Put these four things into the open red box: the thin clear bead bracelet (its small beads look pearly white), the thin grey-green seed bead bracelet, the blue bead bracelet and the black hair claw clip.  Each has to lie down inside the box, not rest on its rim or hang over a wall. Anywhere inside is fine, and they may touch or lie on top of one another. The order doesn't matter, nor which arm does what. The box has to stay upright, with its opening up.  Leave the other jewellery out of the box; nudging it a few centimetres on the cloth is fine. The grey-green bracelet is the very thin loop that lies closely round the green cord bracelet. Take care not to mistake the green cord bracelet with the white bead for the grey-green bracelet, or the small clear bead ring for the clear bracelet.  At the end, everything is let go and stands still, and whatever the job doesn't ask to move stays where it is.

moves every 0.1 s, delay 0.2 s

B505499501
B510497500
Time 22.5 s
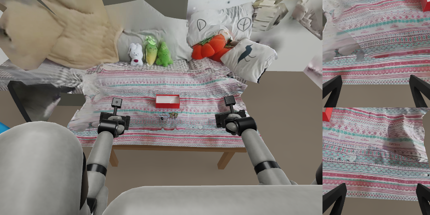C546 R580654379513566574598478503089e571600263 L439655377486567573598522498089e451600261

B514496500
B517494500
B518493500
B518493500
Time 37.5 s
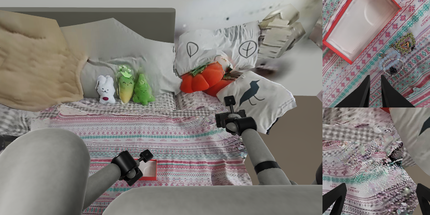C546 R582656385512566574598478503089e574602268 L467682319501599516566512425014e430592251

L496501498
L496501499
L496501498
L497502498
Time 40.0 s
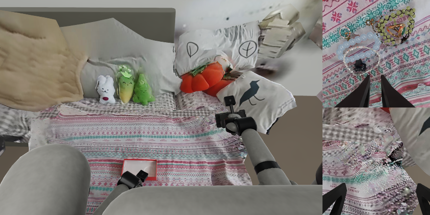C546 R582656385513566574598478503089e574602268 L467709299499600499590500455014e450605242

L502508503
L500507505
L500507505
L500506505
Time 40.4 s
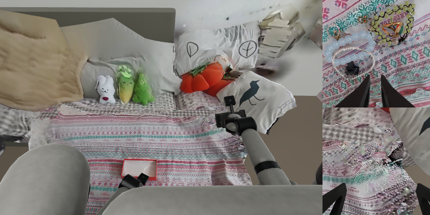C546 R582656385513566574598478503089e574602268 L468713297500600498590499457014e452606243

L500503505
L500500506
L500500506
L500500506
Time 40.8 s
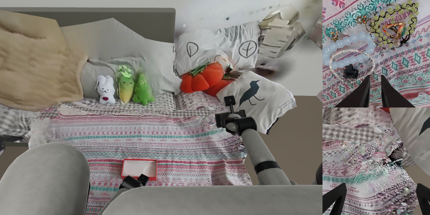C546 R582656385513566574598478503089e574602268 L468715297500600498590499457014e453607244

L500500505
L500500503
L499500502
hold
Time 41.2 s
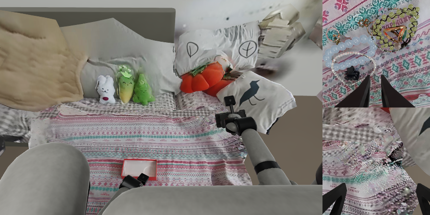C546 R582656385513566574598478503089e574602268 L468715298500600499590499457014e453607244

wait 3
L501503500
L501506500
L501505501
L500504502
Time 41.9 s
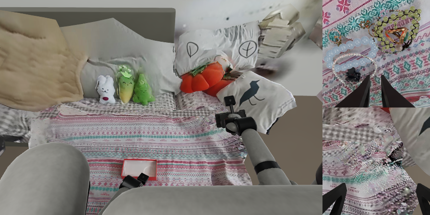C546 R582656385513566574598478503089e574602268 L468715299500600500590500457014e453607244

L500505503
L500504501
L501505501
L501506501
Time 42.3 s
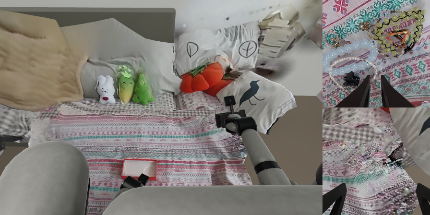C546 R582656385513566574598478503089e574602268 L468717299500600500590500457014e454607246

L501504501
L501504501
L500505501
L500504500
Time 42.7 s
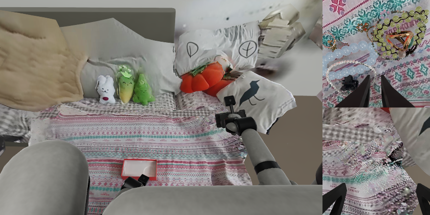C546 R582656385513566574598478503089e574602268 L468719299499600500590501457014e456607247

L501503500
L501503501
L501502501
L501501501500500499486
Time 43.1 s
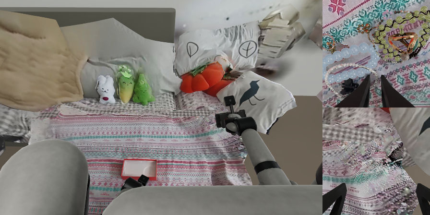C546 R582656385513566574598478503089e574602268 L468721299499600500590501457014e456607248

L500500500500500499486
hold
hold
hold
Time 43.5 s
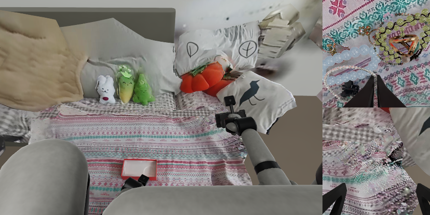C546 R582656385513566574598478503089e574602268 L468721299499600501590501457003e457607248

L501499496
L500498494
L499498492
L498498490
L500496492
L499494496
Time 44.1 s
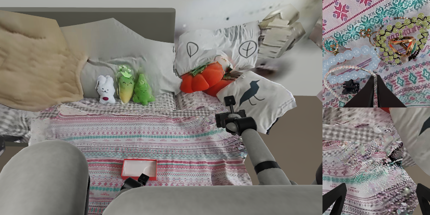C546 R582656385513566574598478503089e574602268 L468720300500600502590501457003e456607247

L499493495
L500493494
L501494493
L501494493
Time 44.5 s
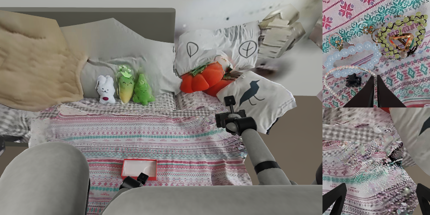C546 R582656385513566574598478503089e574602268 L467717300500600502591501458003e454607245

L500497493
L500500494
L500501494
L500501494
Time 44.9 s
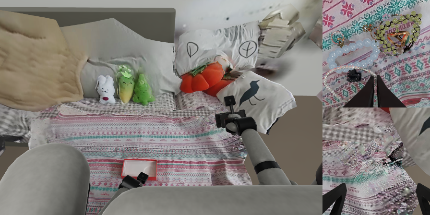C546 R582656385513566574598478503089e574602268 L468715300501600502591500458003e453607244

L500501494
L500501494
L500501497
hold
hold
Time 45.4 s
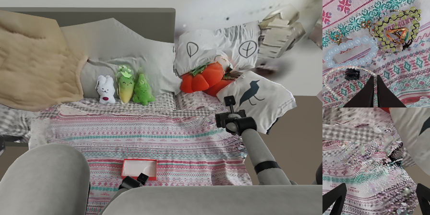C546 R582656385513566574598478503089e574602268 L468715299501600501591500457003e453607243

hold
L500489507502498500497
L499478515504496500497
L498467525507493499497
L494462529508491500497
L496472532508492500497
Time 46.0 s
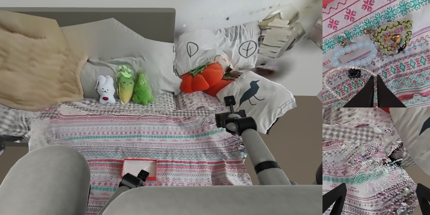C546 R582656385513566574598478503089e574602268 L469709302501600505592501461003e452607242

L499485533507493499497
L499491532506494498497
L500493538507494498497
L498497542507493499497
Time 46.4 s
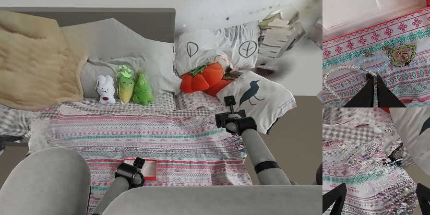C546 R582656385513566574598478503089e574602268 L467699313500599514595504470003e453607241

L499498542507494499497
L500501542508494499497
L498504540508494499497
L498503529505495500497
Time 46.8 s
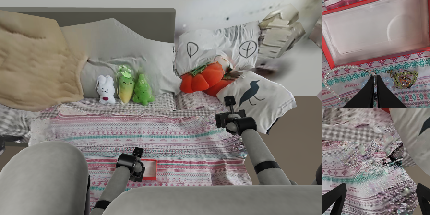C546 R582656385513566574598478503089e574602268 L466699327501598521598504479003e458608249

L499508519503498500497
L499513513
L499514508
L500508508
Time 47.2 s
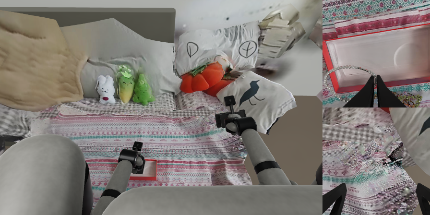C546 R582656385513566574598478503089e574602268 L466702336500596526599505484003e461607256

L501505510
L501505508
L501506506
L502506506
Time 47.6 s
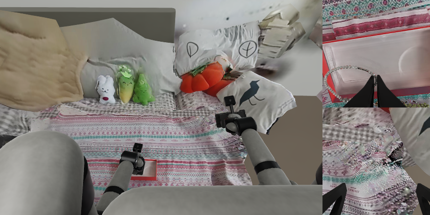C546 R582656385513566574598478503089e574602268 L465706337499596526599506484003e463607260

L502506507
L502506507
L502504506
L502501506501500499514
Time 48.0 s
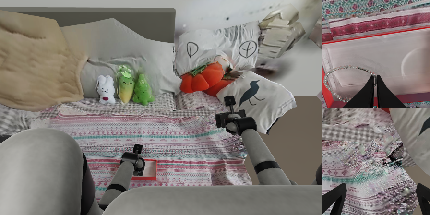C546 R582656385513566574598478503089e574602268 L465710337498596526599506485003e464606263

L502499506501500499511
L502498505501500499509
L502499504
L501499504
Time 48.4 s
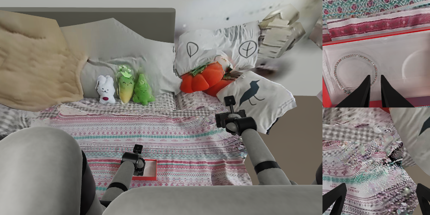C546 R582656385513566574598478503089e574602268 L465711338498596526599506485013e465606264

L502499503
L501500502
hold
hold
